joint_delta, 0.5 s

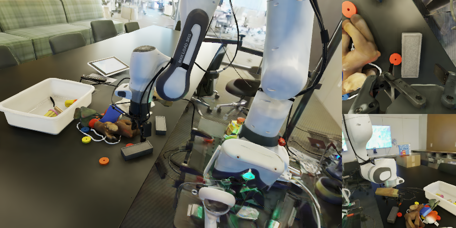R joints -15 18 17 -149 -24 166 -27, 423 48 94, 1 0 -100, -76 65 0, 78. Camera 182 641 604, 17 -83 -52, -95 -28 14

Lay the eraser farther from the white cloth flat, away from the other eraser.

R574587415532439559553499
